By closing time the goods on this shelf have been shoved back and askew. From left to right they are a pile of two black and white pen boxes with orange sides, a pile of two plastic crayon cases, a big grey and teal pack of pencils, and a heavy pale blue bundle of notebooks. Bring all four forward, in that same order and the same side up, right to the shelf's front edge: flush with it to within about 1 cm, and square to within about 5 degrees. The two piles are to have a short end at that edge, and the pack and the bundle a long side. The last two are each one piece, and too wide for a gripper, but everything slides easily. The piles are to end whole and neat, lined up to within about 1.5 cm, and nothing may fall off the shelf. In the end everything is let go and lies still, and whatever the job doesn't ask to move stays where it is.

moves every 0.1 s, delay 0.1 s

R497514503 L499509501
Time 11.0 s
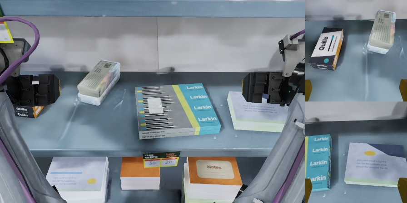C540 R569582358500553585600501499093 L432583358501554584600500499093

R494529507499500500500 L498518502500500499500
R494528507 L498518502
R493521513501502498500 L496514505
R493516520502503496500 L494509507504501503500
R488521525501503497500 L493511508504501503500
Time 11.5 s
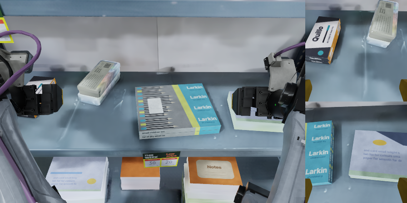C540 R565595360495560580600503504093 L432591358503558582600496499093

R498514520502507497500 L494507507504501503500
R498507524502509498500 L493507509504502504500
R494505530501508498500 L491509511505503504500
R485511536498506499500 L489514512504503504500
R491510530499507499500 L491510511504503503500
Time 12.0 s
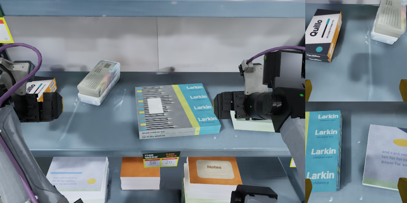C540 R557604367493566575600501508093 L430599360503559581600497499093

R491505531499508499500 L490506514503504503500
R486500533499507499500 L487505518503504503500
R478499538497504500500 L484509520502504502500
R483491534500504501500 L487508517502504502500
R482485536501505501500 L486505517502504502500
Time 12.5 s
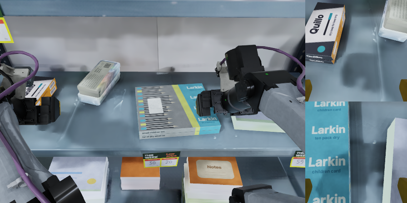C540 R549615377496578563600499507093 L425605364504561579600497498093

R479481536501504501500 L485503519502505503500
R472482541498502501500 L483505521502505503500
R479487532497503501500 L486502518502505502500
R479491529495503500500 L485497518503504503500
R478492527492502499500 L483494520502505503500
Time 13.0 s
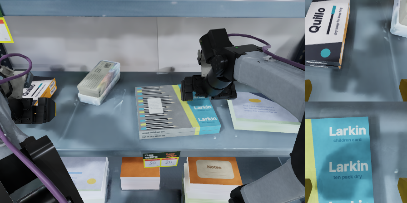C540 R540615390496583556600500507093 L420612370507566575600495495093

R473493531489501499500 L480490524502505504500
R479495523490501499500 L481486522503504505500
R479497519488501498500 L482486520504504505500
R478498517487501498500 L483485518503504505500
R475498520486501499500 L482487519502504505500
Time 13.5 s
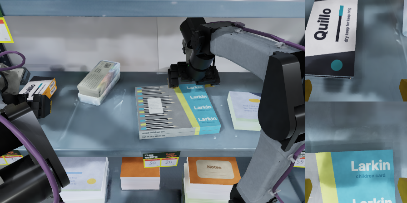C540 R531614403497589546600500507093 L415614375510569572600495492093

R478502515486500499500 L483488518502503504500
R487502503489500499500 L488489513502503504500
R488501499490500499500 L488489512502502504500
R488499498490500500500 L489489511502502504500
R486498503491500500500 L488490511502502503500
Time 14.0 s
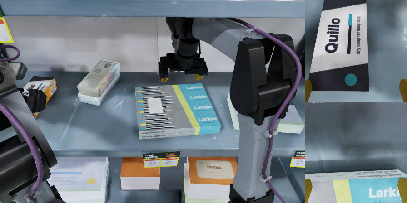C540 R525614411499593536600498507093 L411613380511570570599495489093

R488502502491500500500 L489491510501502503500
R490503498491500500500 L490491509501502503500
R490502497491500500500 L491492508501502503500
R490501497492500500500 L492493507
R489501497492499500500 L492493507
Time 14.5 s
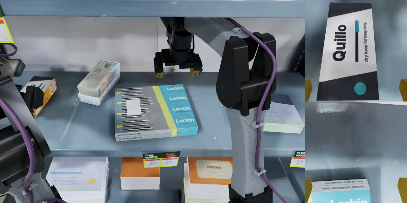C540 R522614416499595531600498507093 L409612383511571570599497488093

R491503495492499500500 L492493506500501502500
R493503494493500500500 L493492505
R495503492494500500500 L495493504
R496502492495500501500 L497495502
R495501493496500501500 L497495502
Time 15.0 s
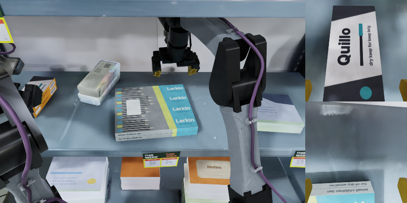C540 R520614417500596527600498508093 L407612384511571570599497487093

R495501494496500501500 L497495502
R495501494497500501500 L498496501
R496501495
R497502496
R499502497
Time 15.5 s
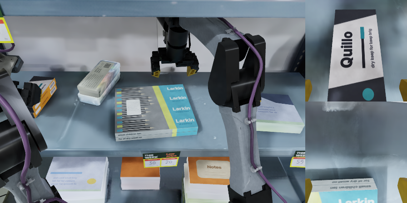C540 R519614415499597525600499508093 L407611384511571570599499486093

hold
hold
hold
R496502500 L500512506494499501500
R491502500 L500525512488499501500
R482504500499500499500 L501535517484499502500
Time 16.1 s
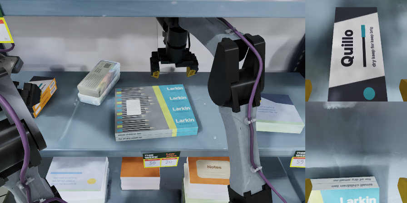C540 R518614415498597524600500508093 L406612385510573568599499487093

R476504501 L502538518482499502500
R472507501499500499500 L500529513486497502500
R472510499498501499500 L498520510489496502500
R479513499497502499500 L498510504494496502500
R485516499497502499500 L500504503497497501500
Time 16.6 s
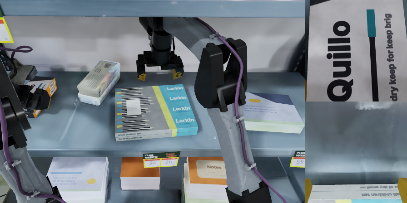C540 R506617415497597523600501510093 L407625391509585553599498485093

R494514499497502499500 L501502501498498500460
R499511500 L502501501499498500460
R501507498498502499500 L502501501499499499460
R502506495497501499500 L502501501500499499460
R504506489495501498500 L503499490500497499460
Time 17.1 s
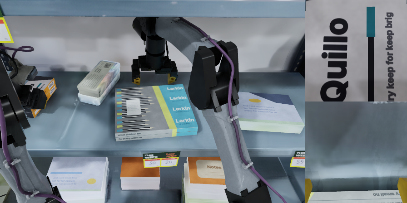C540 R503621415498598520600500508093 L406625391508585551599499486072

R505506486494500498500 L503497479500496499460
R508506481493500498500 L504497464500493500490
R510504478492501498500 L507498452500492500490
R510499479494501499500 L505498452500491500490
R513492479495503500500 L504498455500493499490
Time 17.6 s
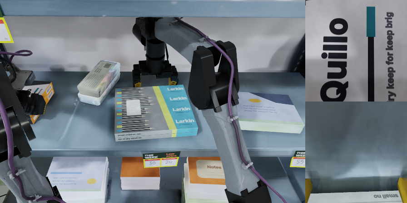C540 R504625412500599515600499508093 L407625382505586551600499492072

R516492476495505500500 L504499460501494499490
R516493477495506500500 L505500463501496499490
R516493480495505500500 L507500470
R515493483496504500500 L508500476
R515494483496504500500 L508502480503503500490
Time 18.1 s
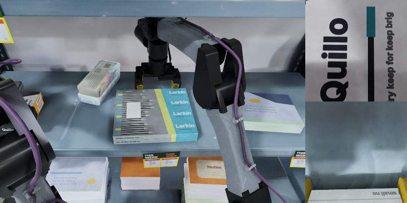C540 R506624408501599512600499505093 L406624368499587549600499503072

R515494482496504500500 L509502483503504499490
R515495483496503500500 L510502485503504499490
R515495485496503500500 L510502487503504499490
R515495486496503500500 L511502488503504498490
R515495485497502500500 L511502491503504498490
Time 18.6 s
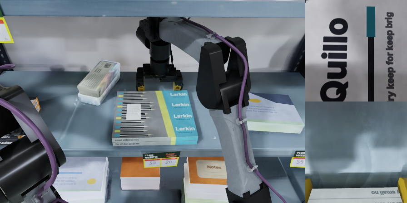C540 R507624405500599511600499503093 L406624362498587549600501504072

R516495483497502500500 L510502495503504498490
R515495483497502500500 L511502497503504498490
R513494486497502499500 L510502497503504498490
R512495489 L510502497503504498490
R511495489 L510502497503504498490
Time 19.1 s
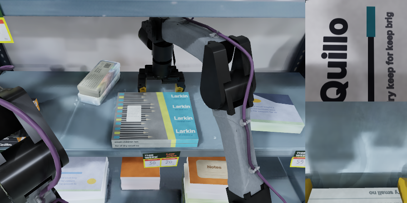C540 R509624404500599510600500501093 L406624361498587549600500503072

R511495489 L509502498503503498490
R511495489 L506501499502502499490
R511495490 L503500500
R509496493
R506496494
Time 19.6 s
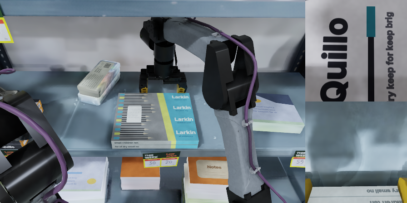C540 R510624402500600509600500500093 L408625360501586551600499500072

R503497496
R502498497
R501499498
hold
hold
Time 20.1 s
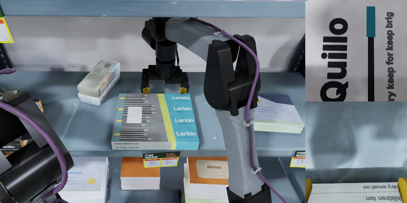C540 R512623401501600508600499499093 L408625360501586552600499500072

hold
hold
R500496505 L500500500500500500522
R500492508 L500500500500500500522
R500488511506500500500 L500491500502500500519
R498487516513500501500 L499484499504499500500
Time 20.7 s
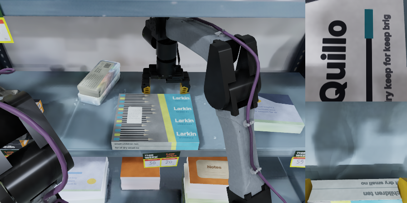C540 R512621400501600507600499499093 L409625361502585553600498499092

R496488521520500501500 L499473498506499501500
R494482526527500502500 L499463499508500501500
R494478530531500502500 L499456501509501502500
R490476534534500502500 L501455502509501502500
R490477537534500502500 L505463503508502501500
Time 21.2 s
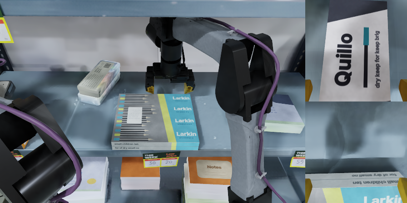C540 R515618399502598519600498499093 L408615360501580560600498502092

R492477539533500503500 L508468504506502501500
R503480537526501503500 L512479508504503501500
R512482533520501503500 L515486512502504501500
R523484530516502503500 L520491518500504500500
R534486528513503502500 L521493521499504501500
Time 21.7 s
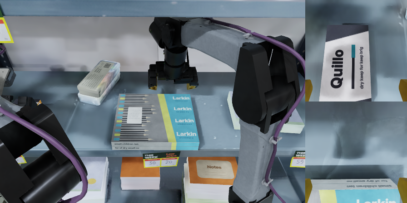C540 R519616401502593536600498500093 L413607363504575566600497497092

R537487525511502502500 L519495522499502502500
R523487524511500503500 L507494517500499504500
R522489522511498504500 L504495519500498506500
R524490521510498504500 L505496521500498506500
R532490521509499504500 L510496525500500506500
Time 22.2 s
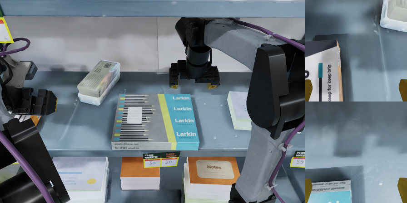C540 R535615401505593536600497495093 L424607369513576564599494487092

R524488523510499503500 L504497521501498506500
R523489522510498503500 L502497523501498506500
R526490521509497502500 L504498526500498506500
R535491521509498502500 L510499530500500506500
R528490521509499501500 L504497526501498506500
